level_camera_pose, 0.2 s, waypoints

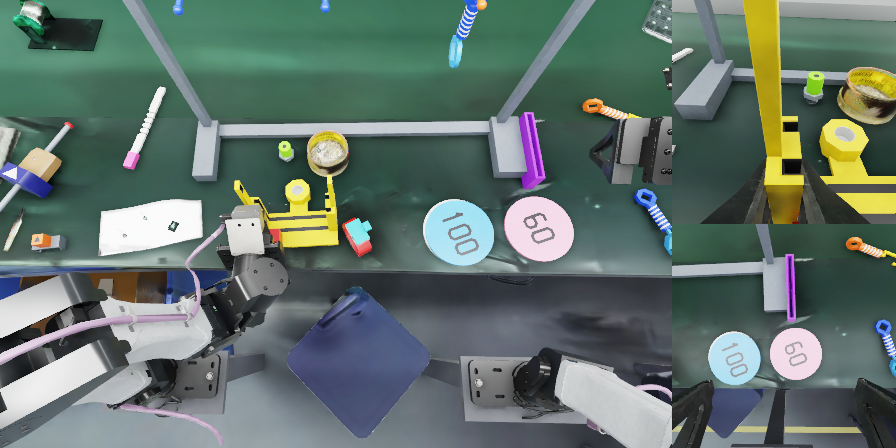R 358 420 219, -2 89 45, 100 3 -2, 90. L -150 644 216, -3 33 94, 100 -3 4, 16. Camera 715, -1 95 30, 100 2 0
R590605305498589545600503498090 L462661304497533594600497504016

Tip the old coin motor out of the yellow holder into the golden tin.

L458661304487528595599498514000
